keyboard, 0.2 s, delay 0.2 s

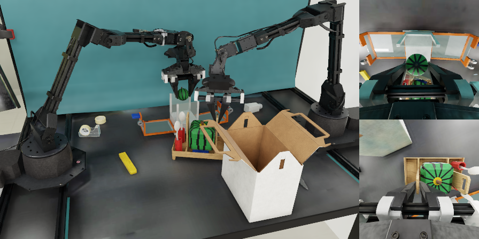R 121 492 865, -3 96 -29, -99 2 15, 5. L 14 491 1053, -1 100 0, 95 1 31, 44. Camera 627, 0 49 87, 100 0 0

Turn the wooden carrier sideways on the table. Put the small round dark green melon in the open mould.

R> w5 q7 x5 L> x10
